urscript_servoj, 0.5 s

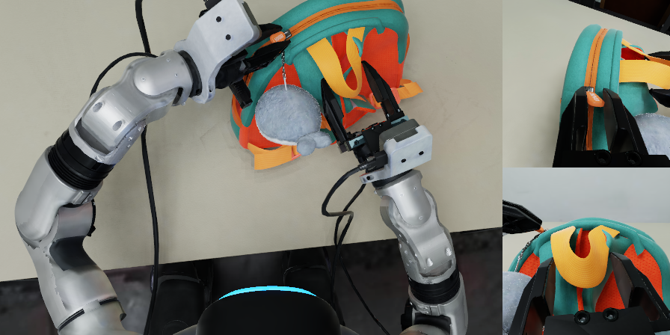R joints -20 -32 -6 -40 43 38 -3, 338 -100 225, 89 43 14, 43 -90 -1, 48. L joints -82 43 -34 7 -70 50 -18, 379 -18 247, 48 -80 -36, -86 -52 0, 15. Camera 115 10 914, 17 0 -99, 1 -100 0
servoj([-0.3505, -0.5604, -0.1070, -0.6936, 0.7541, 0.6686, -0.0548]) # right
rq_move(108) # right
servoj([-1.4291, 0.7517, -0.5862, 0.1201, -1.2148, 0.8752, -0.3057]) # left
rq_move(208) # left

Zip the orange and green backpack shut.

rq_move(236) # right
servoj([-1.1352, 0.8861, -0.5254, -0.0751, -1.1822, 0.6955, -0.3419]) # left
rq_move(255) # left
